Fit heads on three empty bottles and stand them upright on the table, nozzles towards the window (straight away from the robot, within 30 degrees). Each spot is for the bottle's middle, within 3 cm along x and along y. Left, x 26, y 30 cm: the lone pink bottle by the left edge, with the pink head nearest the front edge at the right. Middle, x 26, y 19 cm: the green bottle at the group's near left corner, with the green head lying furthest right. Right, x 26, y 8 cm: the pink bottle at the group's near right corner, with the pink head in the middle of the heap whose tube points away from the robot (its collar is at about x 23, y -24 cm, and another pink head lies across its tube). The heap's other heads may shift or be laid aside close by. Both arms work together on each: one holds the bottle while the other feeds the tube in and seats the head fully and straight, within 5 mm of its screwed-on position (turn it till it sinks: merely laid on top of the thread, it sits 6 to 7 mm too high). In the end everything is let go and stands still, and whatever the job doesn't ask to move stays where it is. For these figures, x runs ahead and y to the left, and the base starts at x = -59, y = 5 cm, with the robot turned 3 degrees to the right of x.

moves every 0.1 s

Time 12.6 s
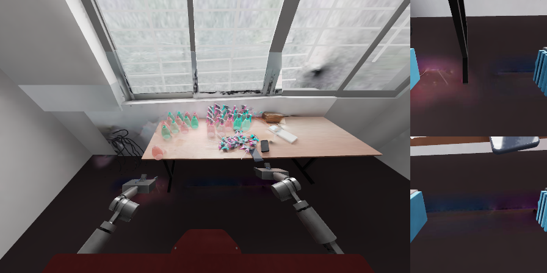C541 R596673364502571571600500498075e602628246 L407683352500567575600501500074e402631230 E500541

L499501499e499500498
R496500501 L496504494501500500500e497500492
R496500501 L492505490502501500500e494499486
R498500500 L488507485503501500500e492498480
R498500500 L485508481504501501500e490496475
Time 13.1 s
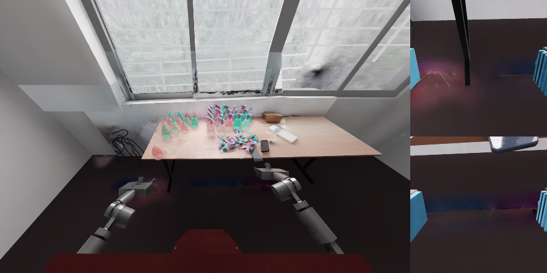C541 R597673364502571571600500498075e602628246 L402684348500563577600502499074e400630224 E500541

R497500501 L483507477505502501500e488494471
L482505473506503501500e486492467
L482503468506504501500e484489464
L483500465507505502500e483485463
L485496463507506502500e482482462
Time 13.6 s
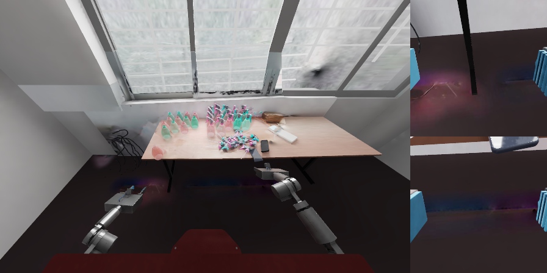C541 R596673364502571571600500498075e602628246 L393684333504553585600505493074e392625207 E500541

L490491461507509501500e482479462
L493489456506510500500e482475462
L497484456507511501500e483473464
L502481455507512500500e483470467
L507478454506512497500e482468470
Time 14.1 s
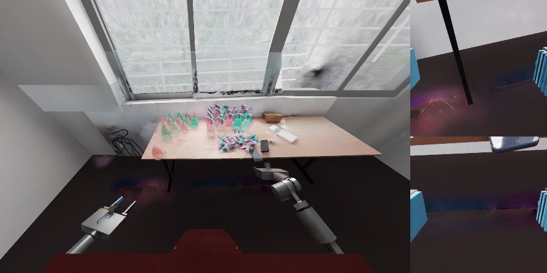C541 R596673364501571571600500498075e602628246 L391675311521540589596508474074e382611188 E500541

L511475454505514498500e483467474
L514474455504514497500e484467477
L516474456504514496500e485468482
L517473457504514495500e486469485
L517474461503513495500e487472488
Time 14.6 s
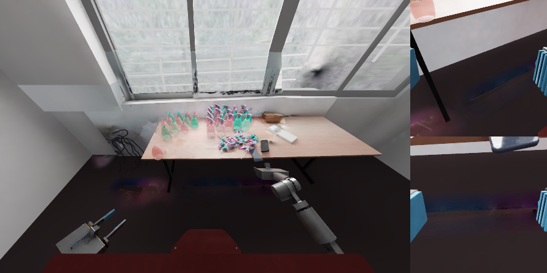C541 R596673364501571571600500498075e602628246 L399660289546530584587506450074e375595178 E500541

L516476465501512495500e489474491
L514478469501510495500e491478493
L512482475501508496500e493482495
L509487481500506497500e495487497
L505493488500504498500e497492498
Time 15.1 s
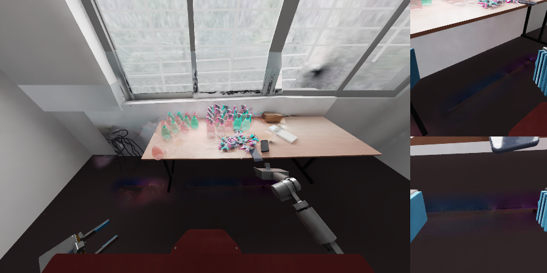C541 R596673364501571571600500498075e602628246 L404650276560524576579501438074e371585175 E500541

L502498495e498497500
L501499498
L502499498
L502500498
L501500498
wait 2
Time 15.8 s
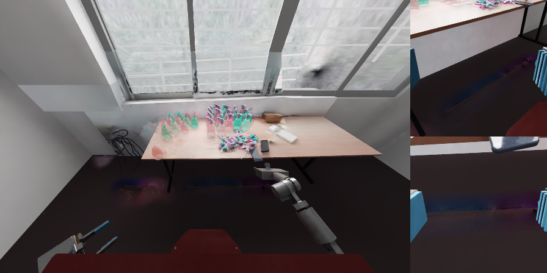C541 R596673364501571571600500498075e602628246 L405650275561524576578501437074e370585175 E500541

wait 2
Re501500500
R500501499499500501500e504499501
R500502498498500503500e508498503
R500503497497500504500e512497504
R500503496495500504500e516495507
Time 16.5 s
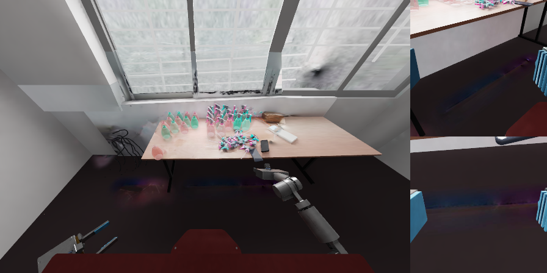C541 R596674362498574568600504498075e606627247 L405650275561524576578501437074e370585175 E500541

R500504494494500505500e520493508
R501506492493500506500e523492507
R502508488491500506500e525490508
R503508484490500506500e526488508
R505510479488501506500e528487507
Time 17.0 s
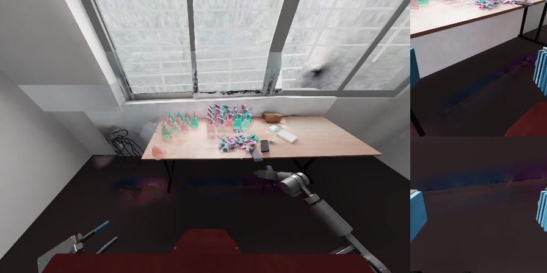C541 R596678356489583555599515496075e618622251 L405650275561524576578501437074e370585175 E500541

R508511474486502506500e529484507
R510511469485502506500e530482506
R513510465483503506500e530481505
R515510459481505505500e530479504
R517509454481506505500e530477501
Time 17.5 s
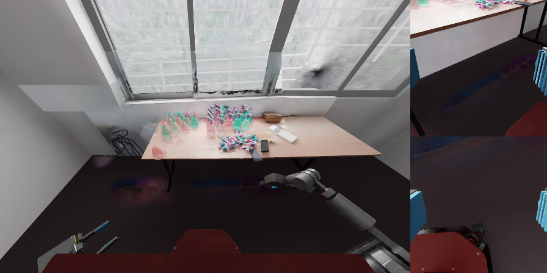C541 R602684337482594528596523483075e634612254 L405650275561524576578501437074e370585175 E500541

R519507449480506505500e529477498
R520503447479508504500e527476498
R519499446479509503500e525475497
R518495444479509504500e524475495
R518492444480510504500e522476492
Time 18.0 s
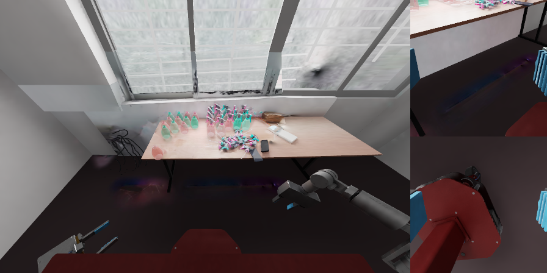C541 R611683308476597494589520459075e647599252 L405650275561524576578501437074e370585175 E500541

R516488446480511503500e520477492
R513485449480511503500e517478492
R510483451482511504500e516479491
R507482457484511504500e514480490
R505482462485510503500e511483491
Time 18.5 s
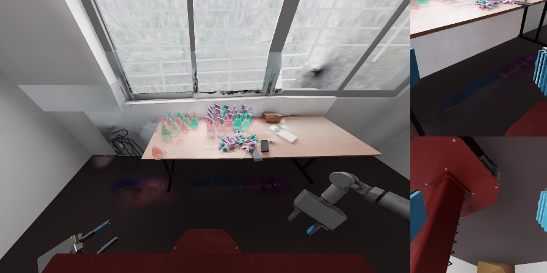C541 R616675282465588468578508438075e656588248 L405650275561524576578501437074e370585175 E500541

R503483467487509503500e509485492
R502484473489508503500e508487492
R501486479491506502500e506490494
R500490485494504501500e504493496
R500494491496503501500e502496497
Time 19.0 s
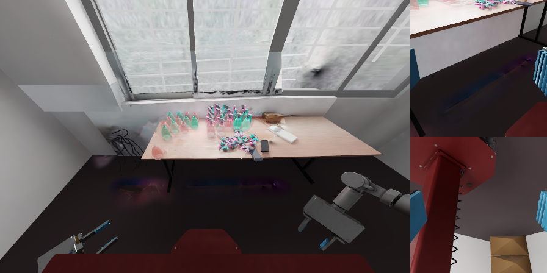C541 R616668271458581459570500429075e659583245 L405650275561524576578501437074e370585175 E500541

R500498496e501499499
hold
hold
hold
hold
hold
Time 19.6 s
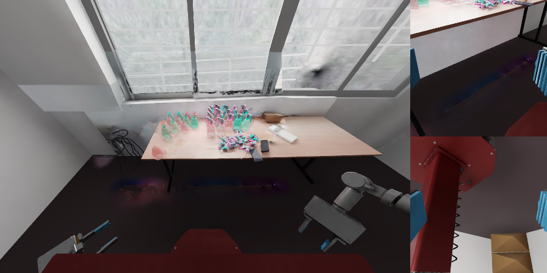C541 R616667271457580458570500428075e659583245 L405650275561524576578501437074e370585175 E500541

hold
B505499502
B510499503
B515499504
B517498504
B518498505
B518497505
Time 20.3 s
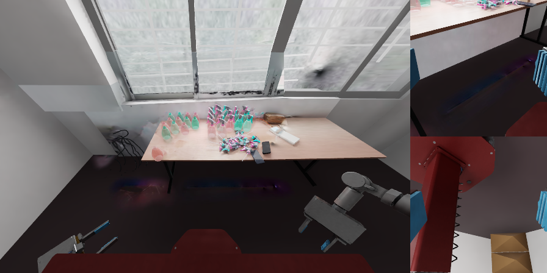C541 R614669270457580459569500427075e657585244 L403652278562524575577501436074e367586178 E500541

B518497505
B518498505
B517498504
B517498504
B517498505
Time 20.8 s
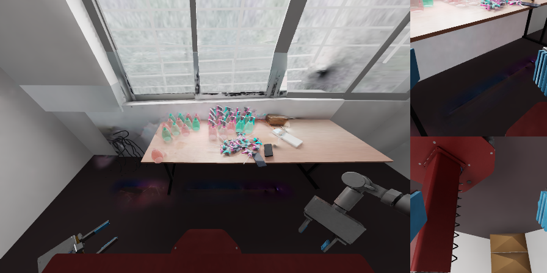C541 R616668271457580458570500428075e658583245 L404651276561524576578501437074e369585175 E500541

B518497505
B518497505
B518497505
B518498505
B518498505
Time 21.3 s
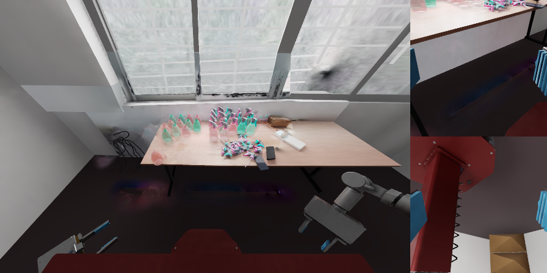C542 R612671268457580458570500428075e655587242 L401654272560524576578501438074e367588172 E500541

B518498504
B517498504
B517497505
B517497505
B518497505
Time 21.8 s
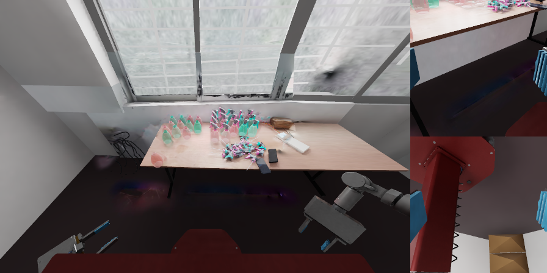C541 R613668265457580459569500427075e655583239 L401650274562524575577501436074e365585174 E500541

B518498505
B518498504
B518498504
B518498505
B518498505
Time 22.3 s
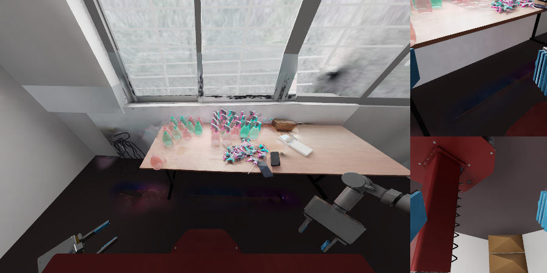C541 R613669268457580458569500428075e655584242 L401651275561524575577501437074e366586175 E500541

B517498505
B517497505
B517497504
B518497504
B518498505
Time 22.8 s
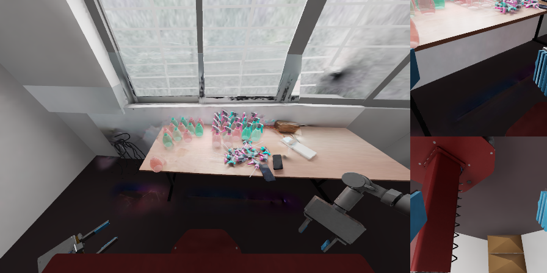C541 R613669270457580458570500429075e656585245 L401652275560524576578501438074e367586174 E500541

B518498505
B518498504
B517498504
B517497505
B517497505
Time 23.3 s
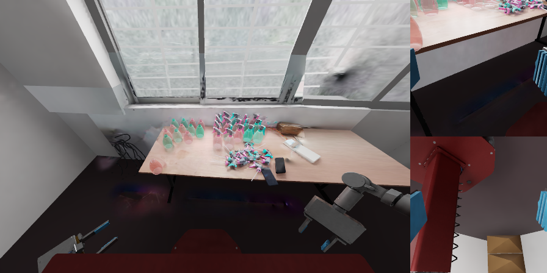C541 R617666270457580458569500428075e659581244 L405648276561524575577501437074e370583176 E500541

B518497505
B518498505
B518498505
B518498505
B518498505
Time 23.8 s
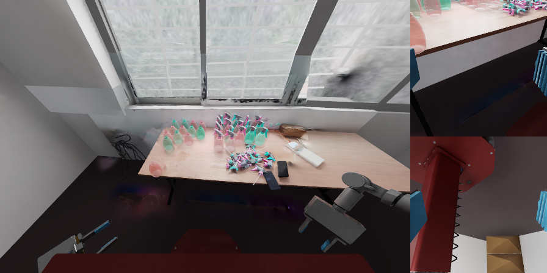C541 R615667271457580459569500427075e658583244 L404650278562524575577501436074e368584178 E500541

B518498504
B518498504
B517498505
B517498505
B517498505
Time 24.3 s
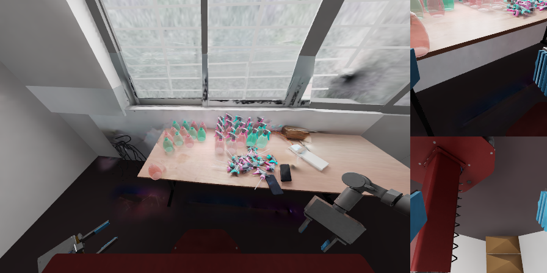C541 R612666270458580458570500429075e655581245 L400648273560524576578501438074e367583172 E500541

B518498505
B518498504
B518498504
B518498505
B517498505
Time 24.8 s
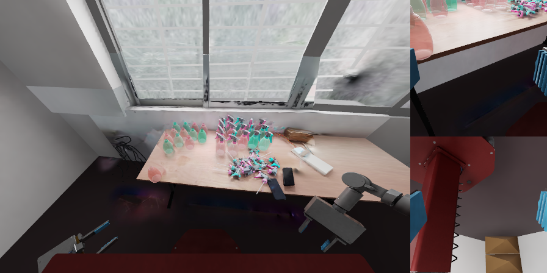C541 R615670271458580458570500429075e658585245 L403653274560524576578501438074e370587173 E500541

B517498505
B517498504
B518498504
B518498505
B518498505
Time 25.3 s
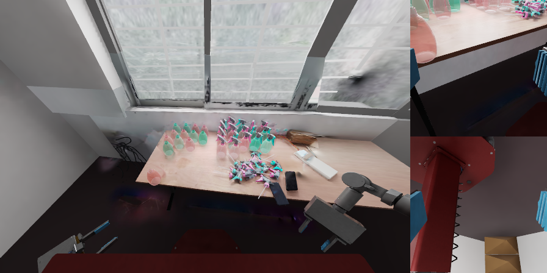C541 R614672269457580458569500428075e657587243 L403654275561524575577501437074e368589175 E500541

B518498505
B518498505
B518498504
B518498504
B517499505
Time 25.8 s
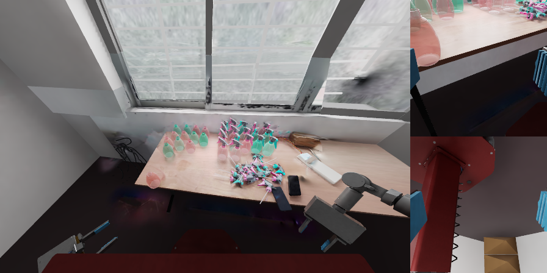C541 R615666270457580458569500428075e658581245 L404648276561524575578501437074e369583176 E500541

B517499505
B517499505
B518499505
B518499505
B518499505
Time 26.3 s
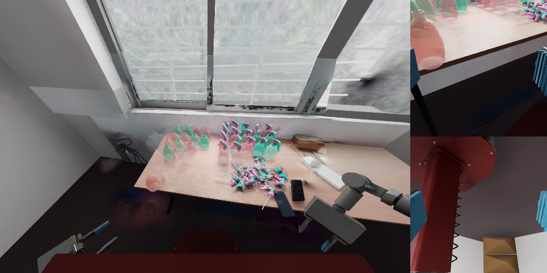C540 R616669274457580458570500428075e659585248 L405652280561524576578501437074e370586179 E500541

B518499504
B518499504
B518499505
B518499505
B518498505
